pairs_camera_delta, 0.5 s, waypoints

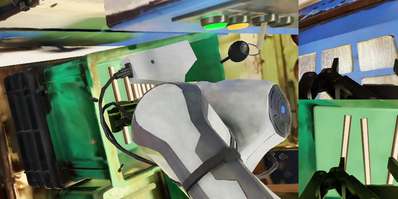R -76 22 873, -72 2 70, 67 -25 70, 72. L -391 -71 205, -49 -38 78, -73 -30 -61, 88. Camera 817, 68 -10 -73

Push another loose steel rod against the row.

R: position x=-5 y=+3 z=-9 rotation rx=-0.9 ry=+1.0 rz=+1.4 grip=+1 | L: grip=+1
